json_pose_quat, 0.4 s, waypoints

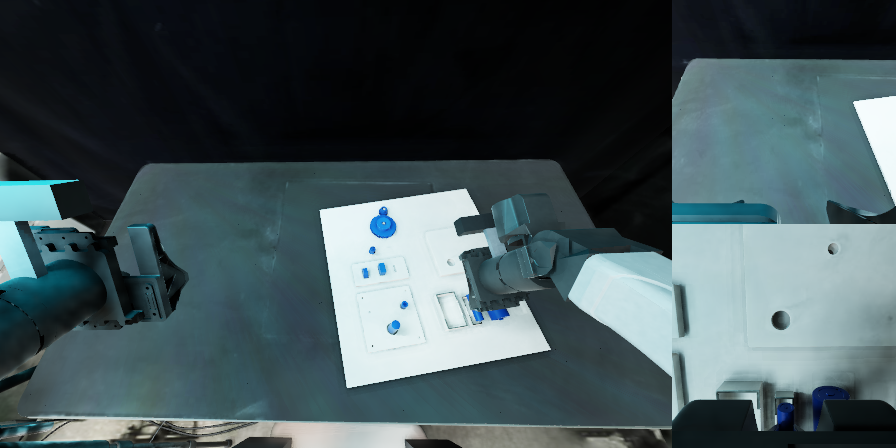R 353 -238 43, 20 3 -98, 16 -99 0, 11. L 338 258 233, 75 2 -67, 2 -100 -1, 74. Camera 232 14 552, 51 3 -86, 1 -100 -2
{"right": {"position": [0.353, -0.238, 0.043], "rotation": [0.006, -0.992, -0.079, -0.103], "gripper": 0.011}, "left": {"position": [0.338, 0.258, 0.233], "rotation": [0.008, -0.913, -0.009, -0.409], "gripper": 0.074}}

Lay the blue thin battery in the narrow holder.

{"right": {"position": [0.352, -0.238, 0.032], "rotation": [0.007, -0.993, -0.079, -0.090], "gripper": 0.000}, "left": {"rotation": [0.007, -0.913, -0.009, -0.408]}}
